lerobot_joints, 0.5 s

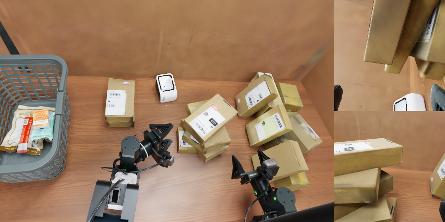R joints 2 2 1 -2 -10 2, 242 -215 194, 98 18 0, 18 -98 -2, 103. L joints -10 90 25 61 47 80, 338 59 188, 53 -85 -3, -21 -10 -97, 83. Camera -17 198 921, 52 -16 -84, -9 -99 13
{"right_j1.pos": 1.7, "right_j2.pos": 1.6, "right_j3.pos": 1.0, "right_j4.pos": -1.6, "right_j5.pos": -9.7, "right_j6.pos": 1.7, "right_grip.pos": 99, "left_j1.pos": -10.0, "left_j2.pos": 90.5, "left_j3.pos": 25.4, "left_j4.pos": 61.0, "left_j5.pos": 47.2, "left_j6.pos": 79.6, "left_grip.pos": 80}

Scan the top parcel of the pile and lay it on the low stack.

{"right_j1.pos": 1.7, "right_j2.pos": 1.6, "right_j3.pos": 1.0, "right_j4.pos": -1.6, "right_j5.pos": -9.7, "right_j6.pos": 1.7, "right_grip.pos": 99, "left_j1.pos": -14.5, "left_j2.pos": 97.8, "left_j3.pos": 32.7, "left_j4.pos": 63.1, "left_j5.pos": 51.6, "left_j6.pos": 91.0, "left_grip.pos": 80}
